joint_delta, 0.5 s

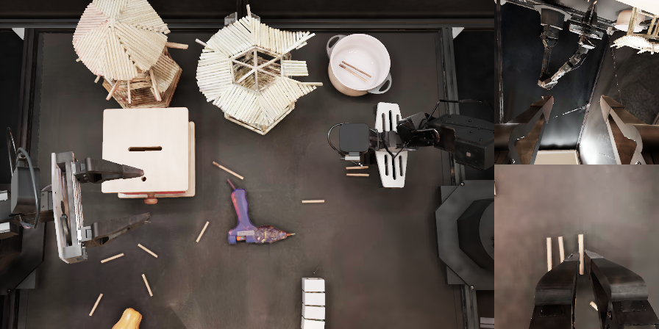R joints -41 -6 55 28 27 -66, 152 -230 21, 0 34 -94, 100 1 0, 3. L joints 8 -40 69 -4 -23 -6, 57 144 244, 18 -98 -9, 96 19 -21, 58. Camera -2 -3 871, 16 -1 -99, -1 -100 1

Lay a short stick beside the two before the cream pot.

R497505508504500499497
